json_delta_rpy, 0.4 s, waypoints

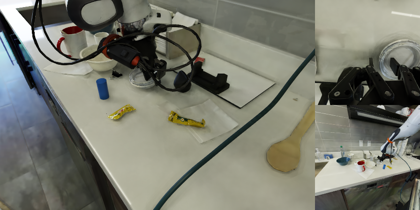R 549 -114 32, 24 -7 -97, 25 97 0, 39. Camera 69 -422 387, 67 40 -63, 51 -86 -1

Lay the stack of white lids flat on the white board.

{"arm": {"position": {"x": -1.8, "y": 1.1, "z": 0.0}, "rotation": {"roll": 0.4, "pitch": -0.3, "yaw": -0.5}, "grip": 0.01}}
